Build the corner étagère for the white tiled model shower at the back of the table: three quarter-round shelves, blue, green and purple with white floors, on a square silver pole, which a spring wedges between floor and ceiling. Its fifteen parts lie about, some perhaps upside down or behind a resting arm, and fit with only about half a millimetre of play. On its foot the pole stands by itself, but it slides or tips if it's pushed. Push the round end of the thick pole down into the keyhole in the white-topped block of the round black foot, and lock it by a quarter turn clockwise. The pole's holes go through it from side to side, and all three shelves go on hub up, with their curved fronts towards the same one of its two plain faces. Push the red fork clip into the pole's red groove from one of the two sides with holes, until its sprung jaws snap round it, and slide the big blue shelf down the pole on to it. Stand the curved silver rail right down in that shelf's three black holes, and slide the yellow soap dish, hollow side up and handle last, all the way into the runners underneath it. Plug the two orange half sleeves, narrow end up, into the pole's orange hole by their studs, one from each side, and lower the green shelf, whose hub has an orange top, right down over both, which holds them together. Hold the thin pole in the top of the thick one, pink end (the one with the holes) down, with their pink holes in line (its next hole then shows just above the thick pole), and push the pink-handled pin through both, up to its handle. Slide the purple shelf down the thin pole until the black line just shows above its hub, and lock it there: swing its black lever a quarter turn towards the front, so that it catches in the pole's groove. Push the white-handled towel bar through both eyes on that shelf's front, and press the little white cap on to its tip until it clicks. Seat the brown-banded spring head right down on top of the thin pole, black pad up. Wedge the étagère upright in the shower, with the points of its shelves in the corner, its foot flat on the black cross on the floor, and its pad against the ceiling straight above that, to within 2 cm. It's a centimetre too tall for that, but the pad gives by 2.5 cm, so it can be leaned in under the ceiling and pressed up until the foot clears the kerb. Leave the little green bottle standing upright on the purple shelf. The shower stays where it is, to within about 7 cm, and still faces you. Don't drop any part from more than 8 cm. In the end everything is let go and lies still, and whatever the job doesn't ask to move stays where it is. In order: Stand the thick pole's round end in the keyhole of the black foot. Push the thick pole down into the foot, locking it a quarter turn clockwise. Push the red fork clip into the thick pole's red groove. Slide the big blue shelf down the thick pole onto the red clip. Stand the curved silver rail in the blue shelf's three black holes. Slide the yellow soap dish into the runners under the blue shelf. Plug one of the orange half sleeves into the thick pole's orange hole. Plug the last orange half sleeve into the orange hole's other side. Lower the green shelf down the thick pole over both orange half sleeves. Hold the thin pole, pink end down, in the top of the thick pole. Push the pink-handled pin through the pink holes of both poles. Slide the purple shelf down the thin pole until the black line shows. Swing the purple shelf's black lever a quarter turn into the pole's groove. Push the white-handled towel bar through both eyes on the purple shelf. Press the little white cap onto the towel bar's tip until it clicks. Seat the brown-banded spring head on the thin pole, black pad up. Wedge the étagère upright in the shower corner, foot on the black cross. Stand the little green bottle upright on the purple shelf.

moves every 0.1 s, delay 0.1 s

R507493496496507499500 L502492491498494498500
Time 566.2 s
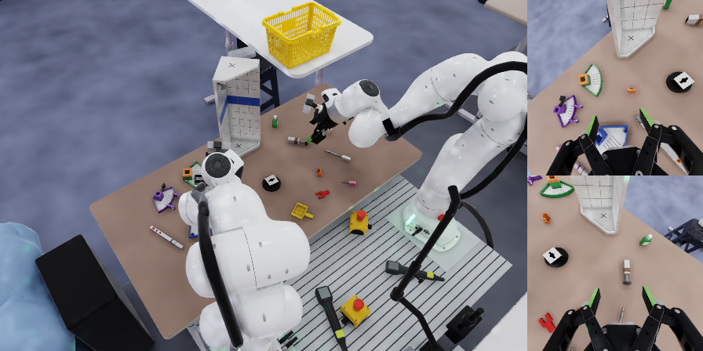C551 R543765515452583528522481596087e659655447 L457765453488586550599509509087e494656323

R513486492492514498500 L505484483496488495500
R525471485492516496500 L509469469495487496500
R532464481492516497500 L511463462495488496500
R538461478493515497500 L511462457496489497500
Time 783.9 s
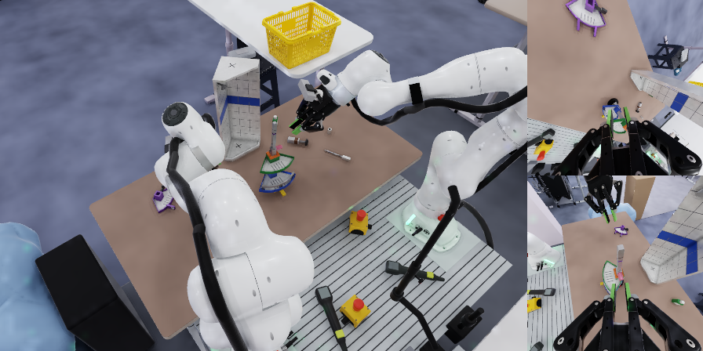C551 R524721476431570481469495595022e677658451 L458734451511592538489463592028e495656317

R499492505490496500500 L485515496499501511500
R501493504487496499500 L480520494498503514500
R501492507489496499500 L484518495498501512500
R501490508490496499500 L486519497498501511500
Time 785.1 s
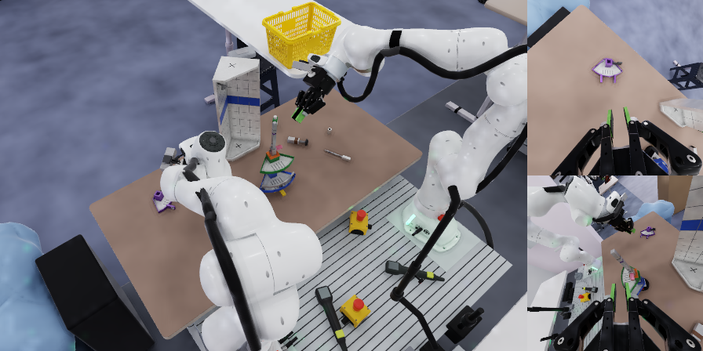C551 R526715481443554438456543579022e664656461 L436758443464589529515475596028e499656325

R499496505489495497500 L487522499498502512500
R499495499487494496500 L482522498496503515500
R500496503490495497500 L487520499498501511500
R498497503497499500500 L488522502498501511500
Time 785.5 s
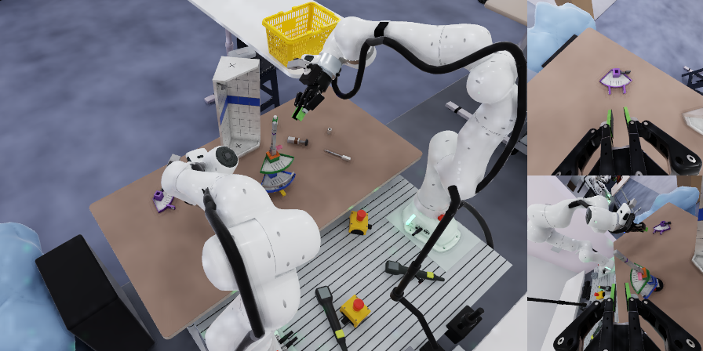C551 R526715482450546426453557567022e655656463 L430769441449582526521483596028e497656334

R500496499 L484519501497502515500
R501497500 L489518502498502512500
L493516504498502508500
L490510502497501510500
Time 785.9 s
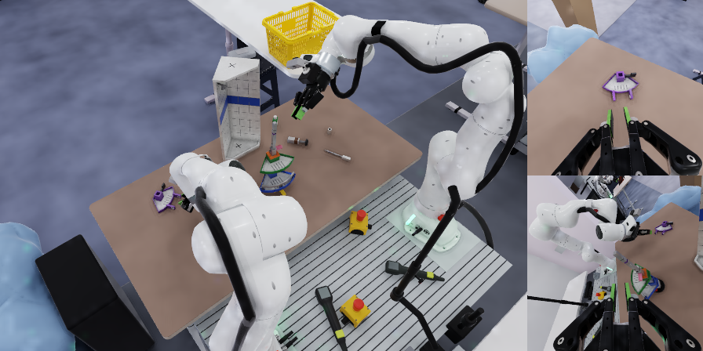C551 R526714482450546427453557568022e654656463 L424775441436573523526492596028e491657341

L494513503498501510500
L497512504499501507500
L495508503499501504500
L497507503499501503500
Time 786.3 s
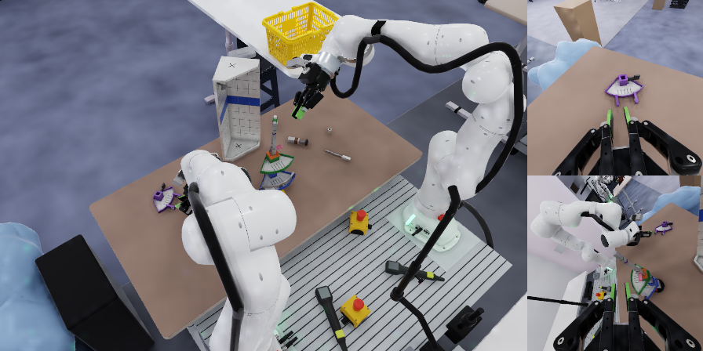C551 R526714482449546427453557568022e654656463 L422779441429567523528497596028e487657344

L498507504499500502500
L498507503500500502500
L498507503500500502500
L498508503500501503500
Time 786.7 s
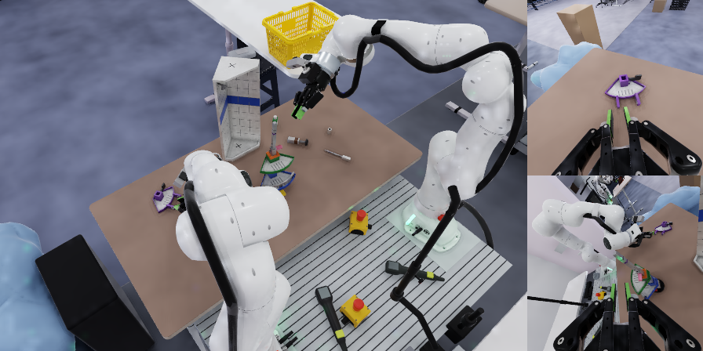C551 R526714482449546427453557568022e654656463 L421782441427565522528499596028e484658346

L500505504
L501502503
hold
hold
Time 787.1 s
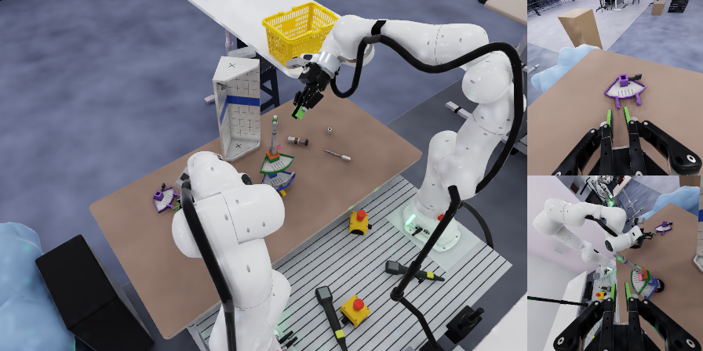C551 R526714482449546427453557568022e654656463 L421783442426563523529500596028e481659348

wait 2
L497504502
L492508503
L489510504
L490509504
L494505504
L497503502
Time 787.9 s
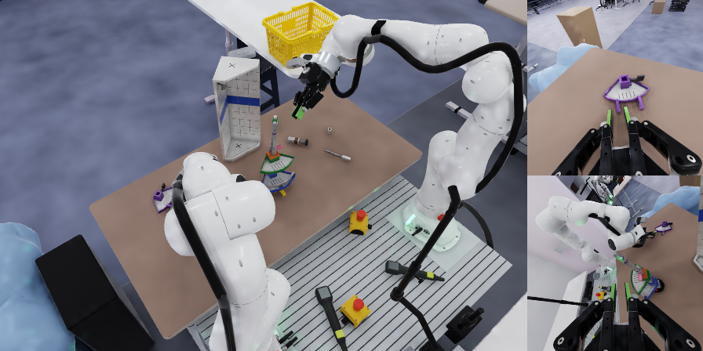C551 R526714482449546427453557568022e654656463 L417786443426564522529500596028e477660350

L497504502
L495504502
L494506503
L494506502
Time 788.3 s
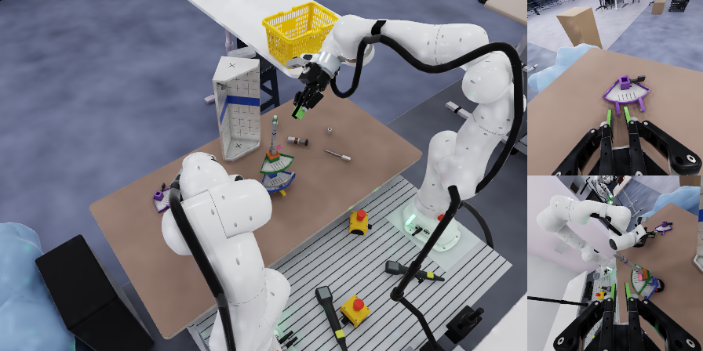C551 R526714482449546427453557568022e654656463 L415788443426564522529500596028e476661351

L497503502500500500472
L499501501500500500472
L500500501500500500476
L500501501500500500486
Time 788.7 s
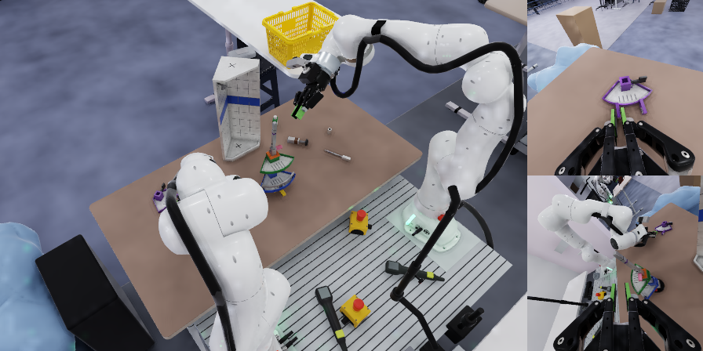C551 R526714482449546427453557568022e654656463 L414788444426564522529500596007e474661352

L500501501500500500493
L500501501500500500493
L500501501500500500493
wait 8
L501486500
L501470500500501499493
L510450500499506499493
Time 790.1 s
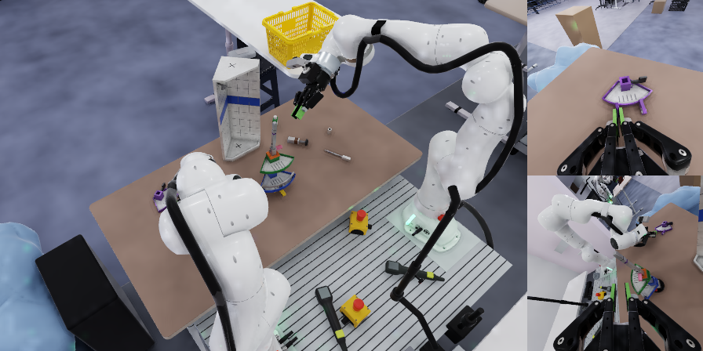C551 R526714482449546427453557568022e654656463 L415784445427564523529499596007e479660349

L520444499499511499493
L529449498499510499493
L531452500500508499493
L534454501499508499493
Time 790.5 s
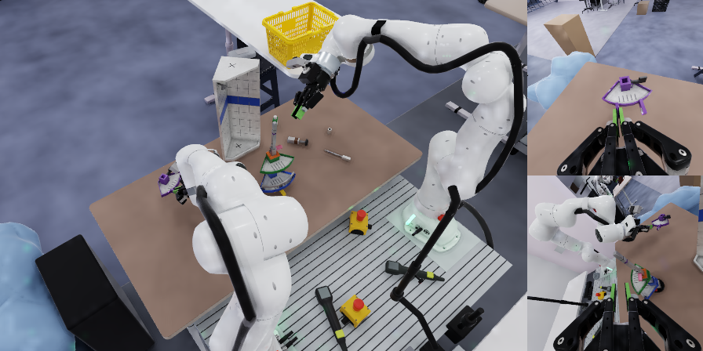C551 R526714482449546427453557568022e654656463 L425763446432566533543500590007e497656335

L535454500499508500493
L536456500500506499493
L538457501500506499493
L538458501499506500493
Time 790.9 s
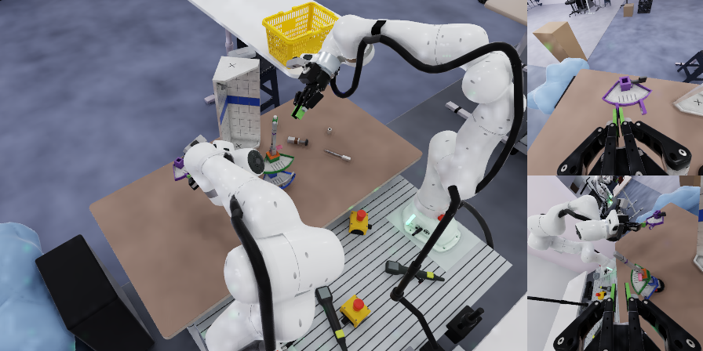C551 R526714482449546427453557568022e654656463 L441744448437566540553499585007e510658320

L539458501500506500493
L540460501500507500493
L539460501500507500493
L540461501500506500493
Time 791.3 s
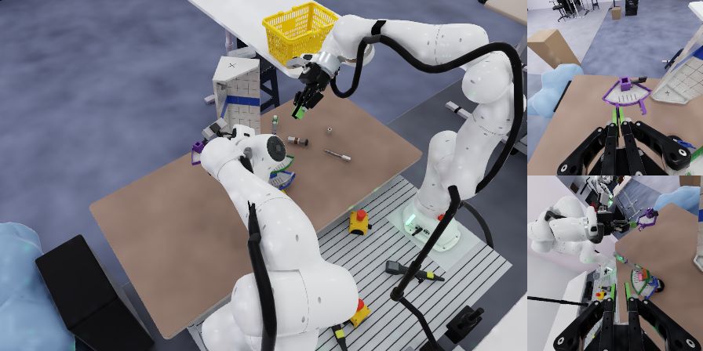C551 R526714482449546427453557568022e654656463 L458728449441566547562499579007e513661306

L542461502500506500493
L543462503500507500493
L543464503500507500493
L545466502500507500493
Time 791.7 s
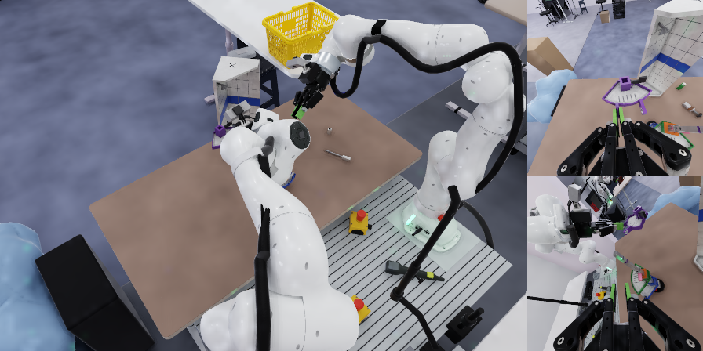C551 R526714482449546427453557568022e654656463 L476712452447566553570499572007e512663299

L546467502500508501493
L540473502501507501493
L532480501501506501493
L529484502500506501493
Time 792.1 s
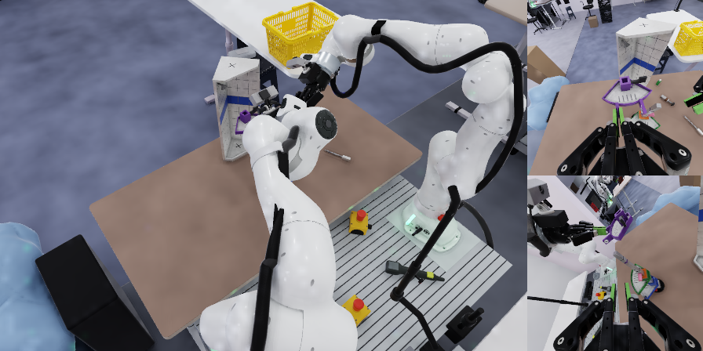C551 R526714482449546427453557568022e654656463 L493701453452565559577499564007e511664296

L521488500500504500493
L521494501501506501493
L522499502501508501493
L525500501502508501493
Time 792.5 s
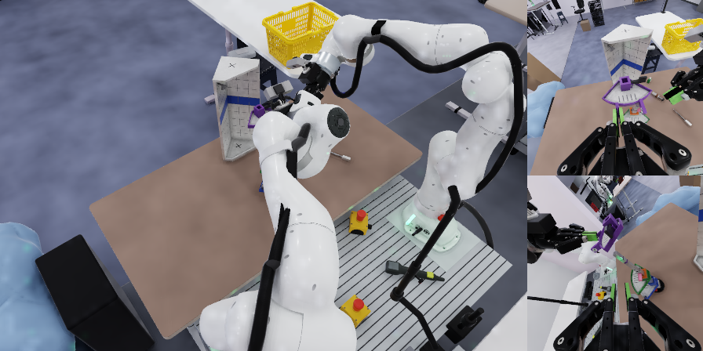C551 R526714482449546427453557568022e654656463 L503699454457564564583499556007e510664296

L518498500501507501493
L511498500501505501493
L505503499
L502506498501501500493
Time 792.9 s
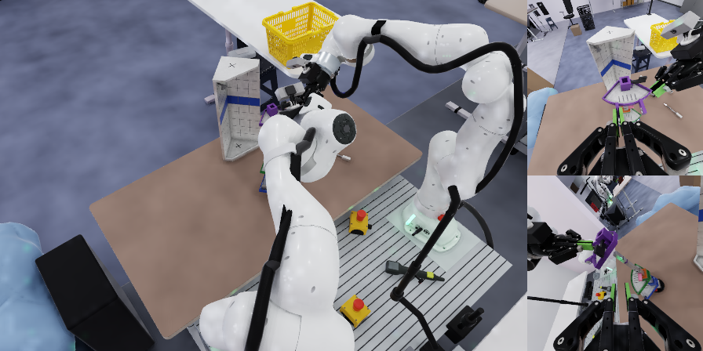C551 R526714482449546427453557568022e654656463 L508699455461563567587500550007e510664295

L502508498
L501506498501502500493
L500504498
L500504498
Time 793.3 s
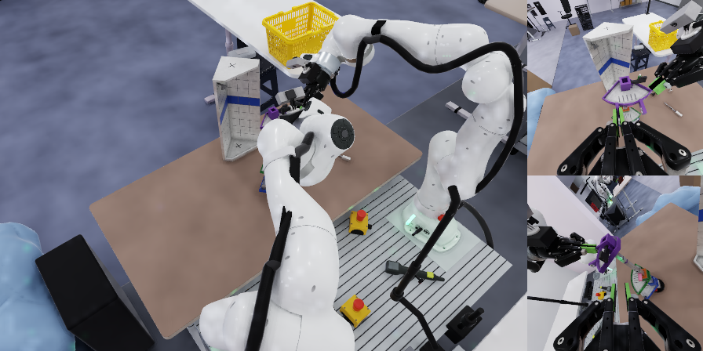C551 R526714482449546427453557568022e654656463 L509703455463563568587499548007e510664295

L501505498501501501493
L501501499
hold
L499496499
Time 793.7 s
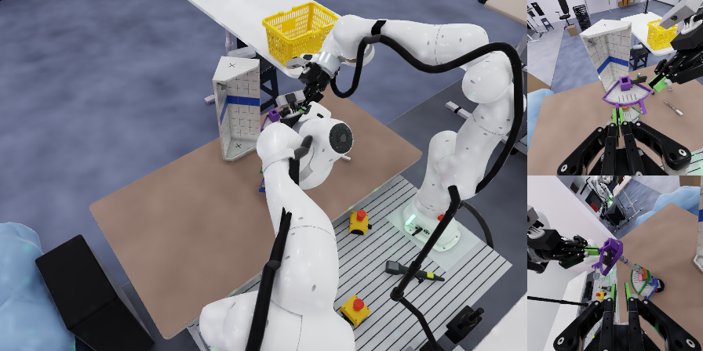C551 R526714482449546427453557568022e654656463 L509705455463563568588500548007e510664295

L500497499
L500497498
L500498499
hold
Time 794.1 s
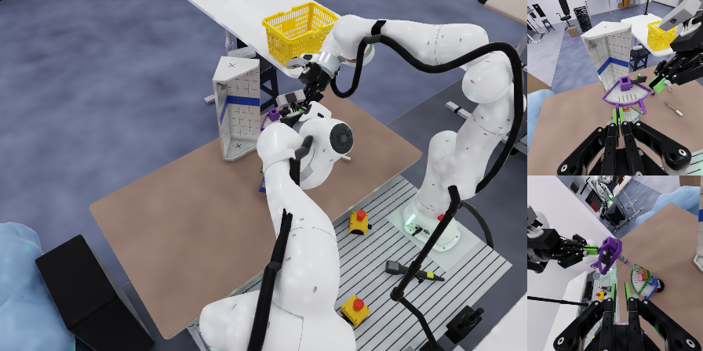C551 R526714482449546427453557568022e654656463 L509704455463562569588500548007e511665294

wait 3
L501501497501500501493
L503501494502500501493
L504501493503500501493
L502500496
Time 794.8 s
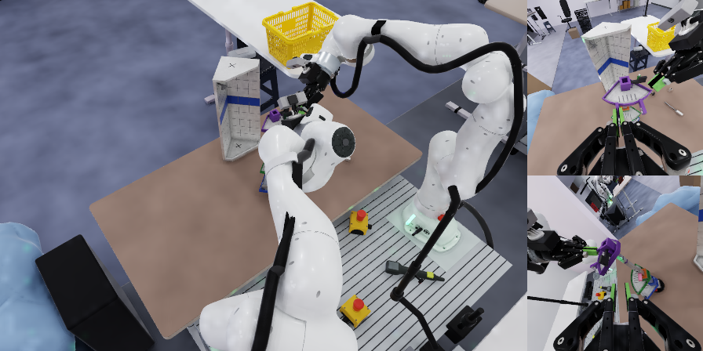C551 R526714482449546427453557568022e654656463 L510704453462561570588500548007e511666293

hold
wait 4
L500502500
L499505500
L499507500
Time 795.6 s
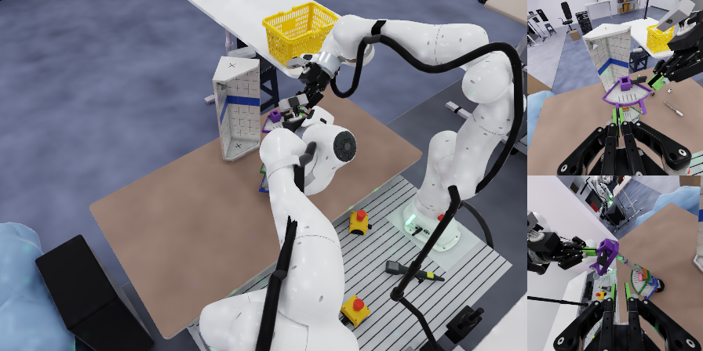C551 R526714482449546427453557568022e654656463 L510705453462560570588500548007e512666291

L500507500
L500505500
L500506500
L499504500
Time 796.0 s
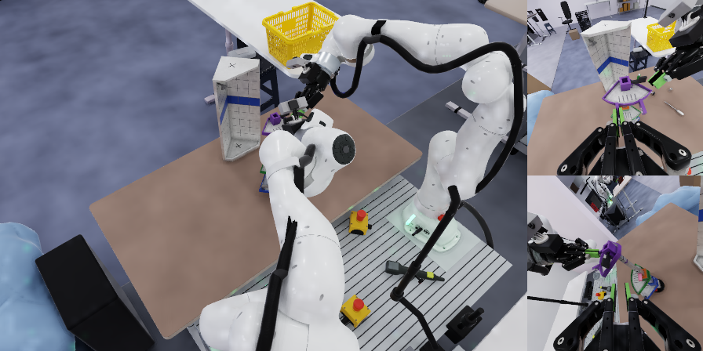C551 R526714482449546427453557568022e654656463 L510707453462560570588500548007e512666292

hold
hold
hold
L500506500
L500513501
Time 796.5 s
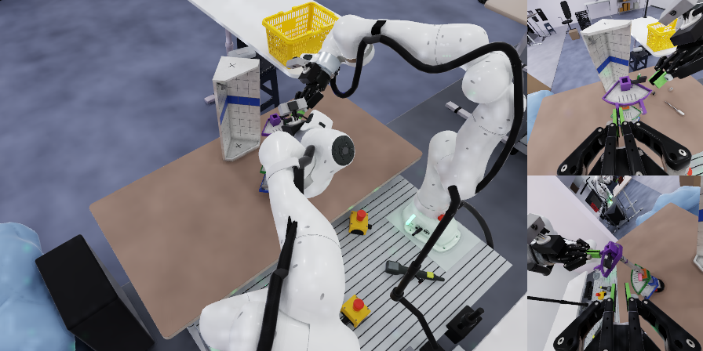C551 R526714482449546427453557568022e654656463 L510708453462560570588500548007e513667292

L500519501
L499518501
L499515501
L500513501
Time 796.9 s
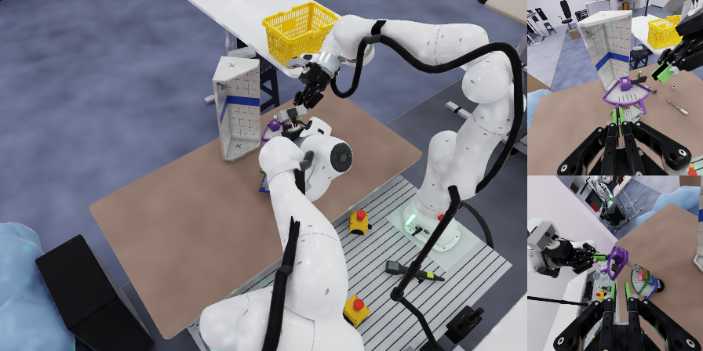C551 R526714482449546427453557568022e654656463 L510716453462560570588500548007e515667293

L500511501
L500509501
L500508500
L500508500
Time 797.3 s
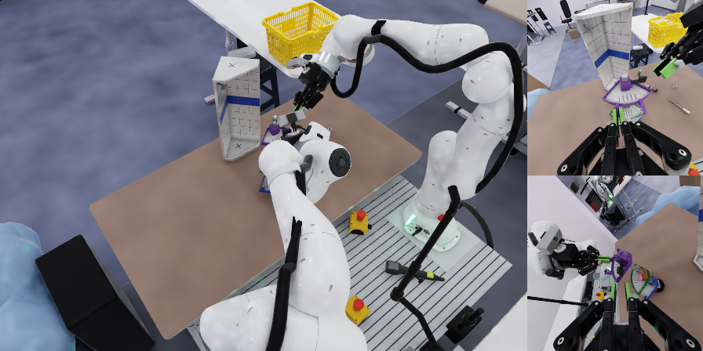C551 R526714482449546427453557568022e654656463 L510719454462560570588500548007e516667294

L499507500
L499506501
L500506501
L500505500
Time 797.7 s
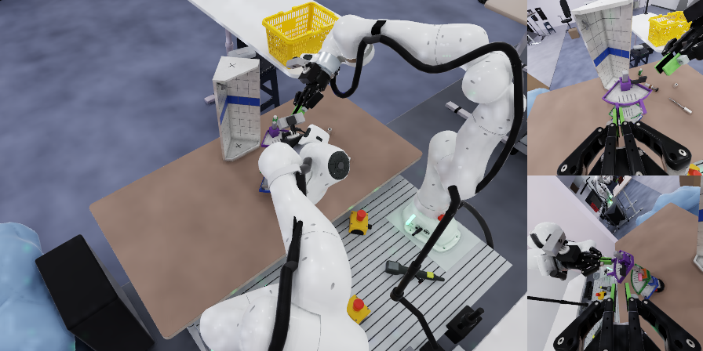C551 R526714482449546427453557568022e654656463 L510722454462560570588500548007e517667294

L500502500
hold
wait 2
R500500499507499497491
R499499499515498494491
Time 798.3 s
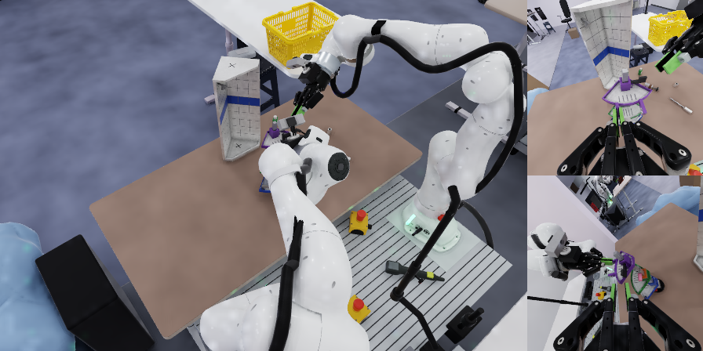C551 R526715483451549428453555569020e654656463 L510722454462560570588500548007e517667294

R496494496518499492494
R496493496517499492500
R496495496517498492500
R494493496517498492500
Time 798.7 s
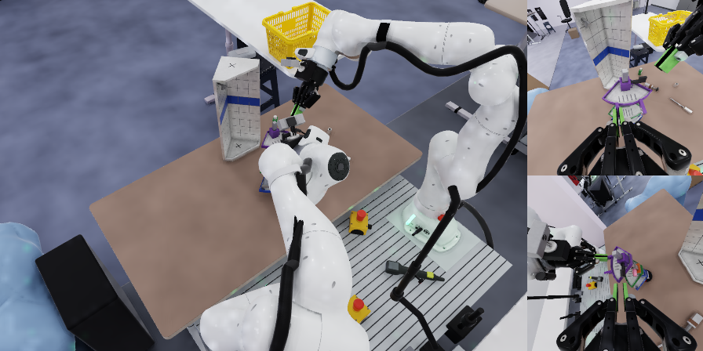C551 R524712481460571443457540581014e654656461 L510722454462560570588500548007e517667294

R493491495517498492500
R493491495516498492500
R493491494516498492500
R493491495516498491500
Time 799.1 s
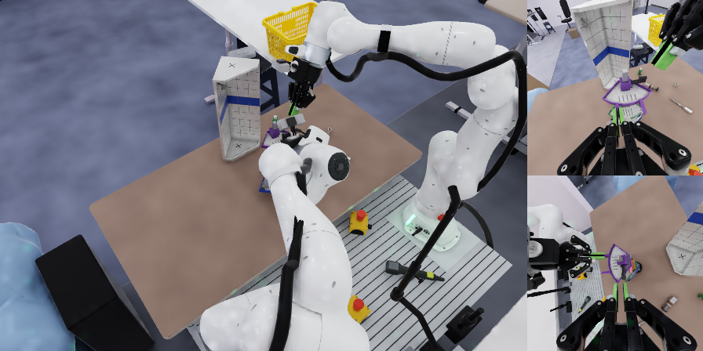C551 R521708478471587461458525587014e650656459 L510722454462560570588500548007e517667294

R493492495516497491500
R493492495516497491500
R494494496516497491500
R495495497516497491500
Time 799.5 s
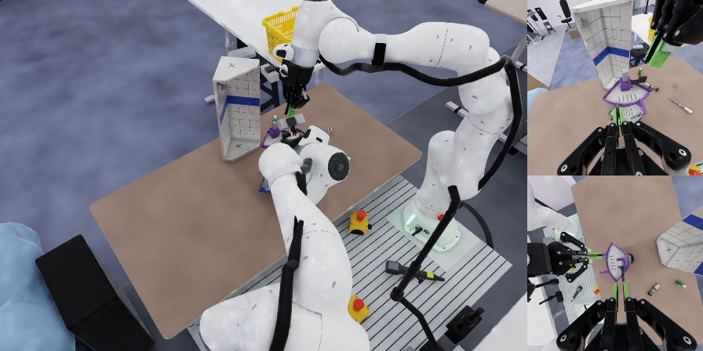C551 R519706476484597482456509589014e642656457 L510722454462560570588500548007e517667294

R496499499516497490500
R497502499516497490500
R498505499510499494500
R499505500504500498500
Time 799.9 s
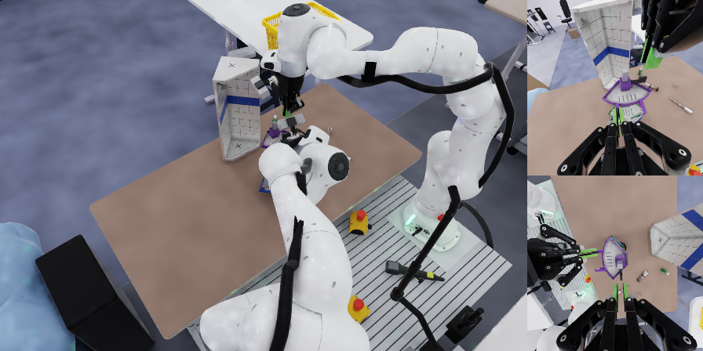C551 R517707475498600502453497588014e635658455 L510722454462560570588500548007e517667294

R502505503
R501506502
R499508500501499500500
R500506500
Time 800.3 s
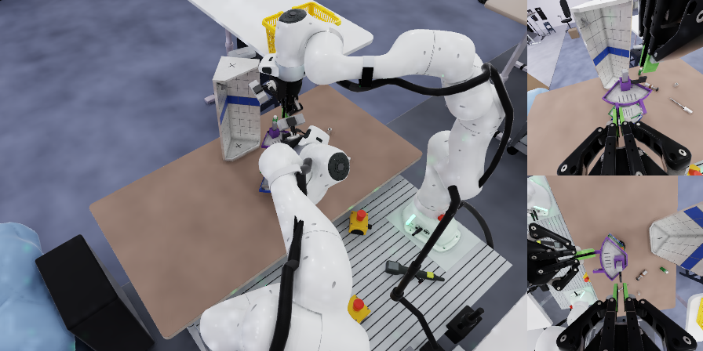C551 R517709476498600503453497588014e634658454 L510722454462560570588500548007e517667294

R500502499
hold
hold
hold
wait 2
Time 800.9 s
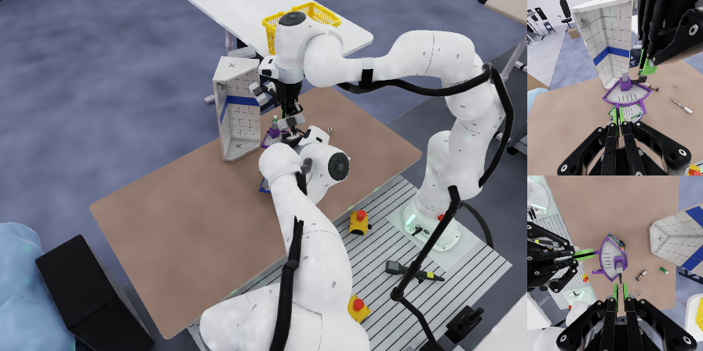C551 R517710476498600503452496588014e634658454 L510722454462560570588500548007e517667294

hold
hold
R500507501
R500514501
R500518501
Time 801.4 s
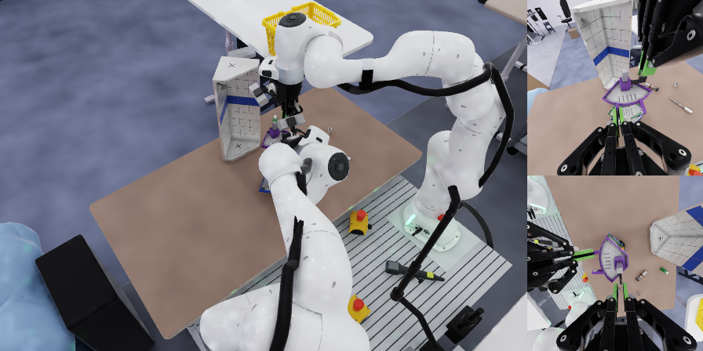C551 R517713476498600504452496588014e635658454 L510722454462560570588500548007e517667294

R500516501
R500511500501503500494
R500510500501507500494
R501505497500512500500
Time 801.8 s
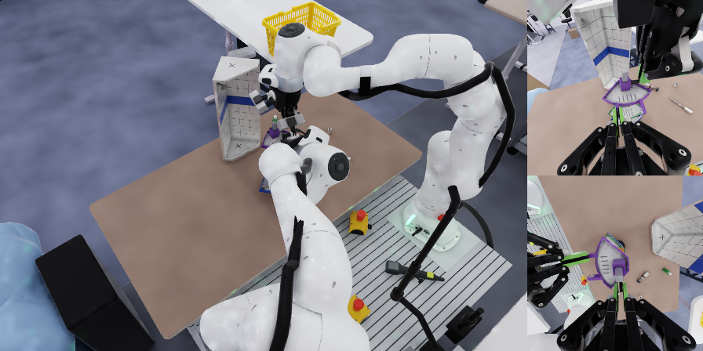C551 R517718476499600505457495590008e636657454 L510722454462560570588500548007e517667294

R502502496499517501500
R502499495499518501500
R502500494499518501500
R500501494499518501500
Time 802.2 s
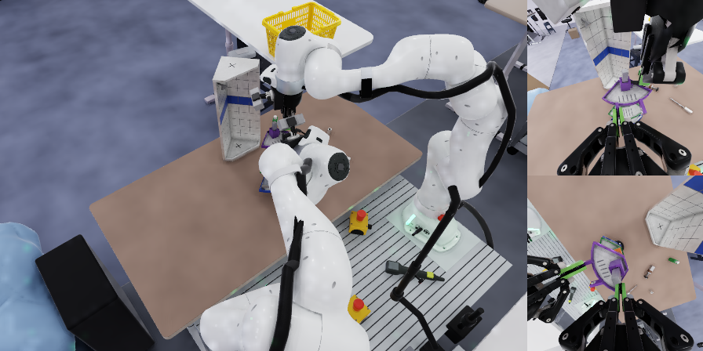C551 R518719474499600505482495598008e636657454 L510722454462560570588500548007e517667294

R500500494499518501500
R500500494499518501500
R500500494499518501500
R500500495499518500500
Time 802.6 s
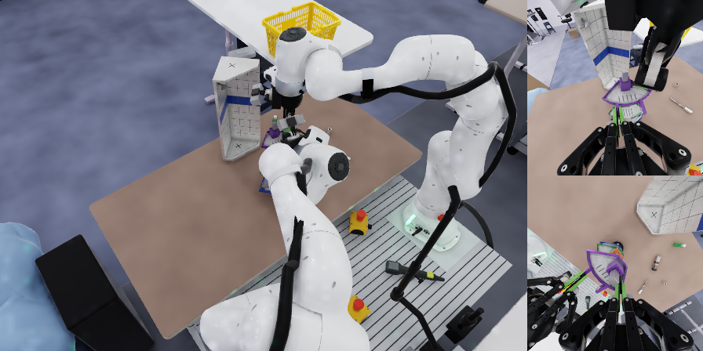C551 R518719472498600504510496599008e637657454 L510722454462560570588500548007e517667294

R499500495499518500500
R498500494499518500500
R497500494500518501500
R497500495500518501500
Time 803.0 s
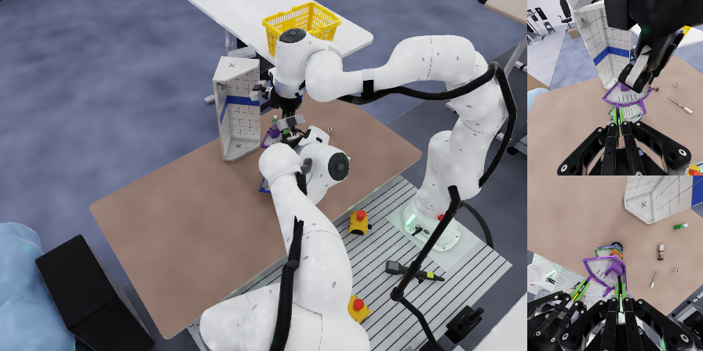C551 R518719470499600504538496593008e637657454 L510722454462560570588500548007e517667294

R497500496499518501500
R497501496499518501500
R496501495499518501500
R496501495499518500500
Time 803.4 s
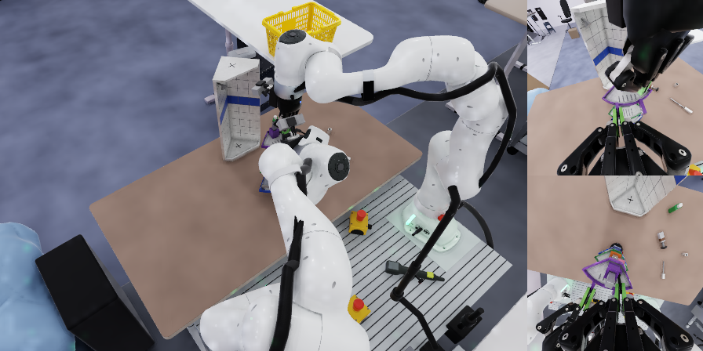C551 R517719468498600504562498579008e636657453 L510722454462560570588500548007e517667294

R495500496499518500500
R495499497499518500500
R495499496499518501500
R495500496499518501500
